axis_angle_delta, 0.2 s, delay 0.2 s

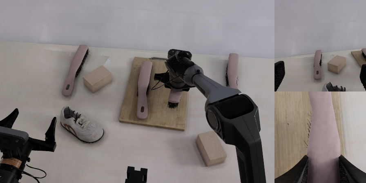R 479 -96 82, 41 -6 -91, -11 -99 1, 36. L 182 296 234, 100 -4 -4, -4 -99 -14, 100. Camera -222 -38 885, 63 8 -77, 13 -99 0

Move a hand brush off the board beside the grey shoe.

right position: 0.1 0.1 0.9; rotation: 0.43 -0.85 0.30 0.8; gripper: 0.0
